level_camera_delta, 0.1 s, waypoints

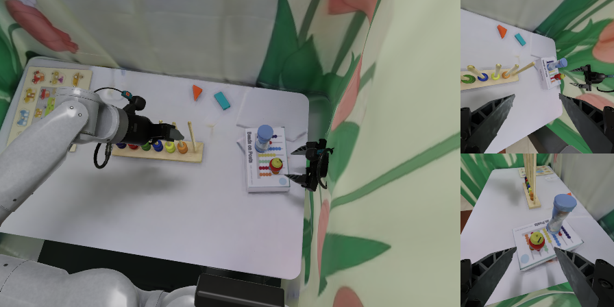R 168 952 286, -67 71 23, 34 1 94, 64. L -150 825 310, 56 82 13, 82 -54 -20, 76. Camera 1092, 0 95 32, 100 0 0

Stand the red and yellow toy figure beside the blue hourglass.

R504495499501500500501 L500500500501501500501
